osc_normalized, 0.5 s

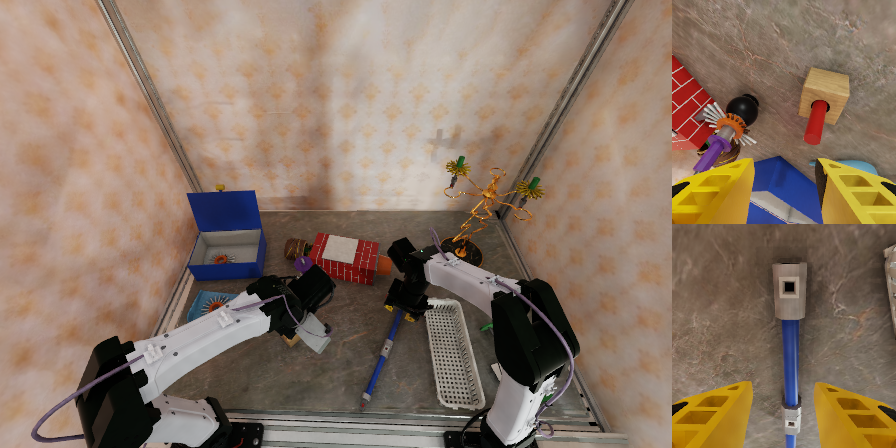R 300 -132 66, -1 12 -99, -45 -89 -10, 40. L 240 140 149, 40 7 -91, -75 60 -28, 39. Camera -86 24 823, 69 3 -72, 4 -100 -1

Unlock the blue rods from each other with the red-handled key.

[0.000, 0.000, 0.000, 0.000, 0.000, 0.000, 0.13, 0.002, 0.022, -0.096, 0.082, 0.069, -0.009, 0.05]
